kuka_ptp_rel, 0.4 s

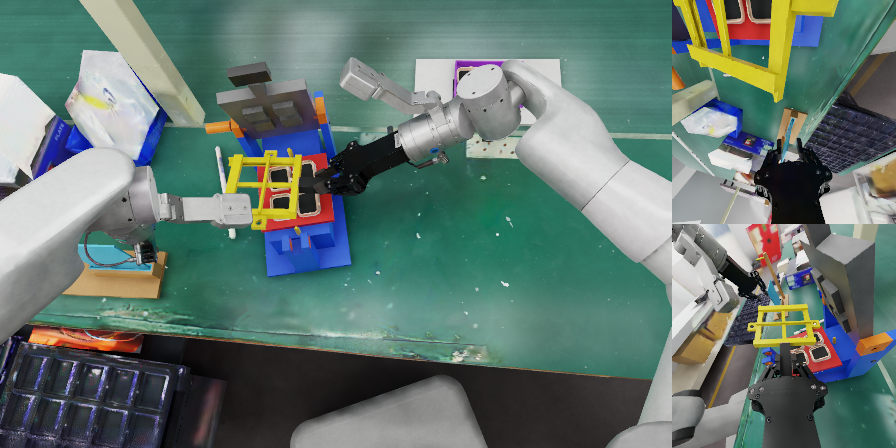R joints 48 46 -52 -80 55 31 56, 482 -69 187, 11 91 -40, 89 -27 -36, 20. L joints -114 32 122 -96 -19 51 -63, 483 206 193, 27 25 -93, -96 14 -24, 28. Camera 142 -60 857, 37 0 -93, -31 -94 -12

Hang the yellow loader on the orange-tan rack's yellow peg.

R: PTP_REL {A1 -8.06, A2 6.49, A3 8.56, A4 -4.68, A5 21.06, A6 13.44, A7 -5.30}
R: GRIP(7.0)
L: PTP_REL {A1 14.35, A2 11.15, A3 -19.65, A4 -9.74, A5 -14.20, A6 7.69, A7 18.95}
L: GRIP(28.5)
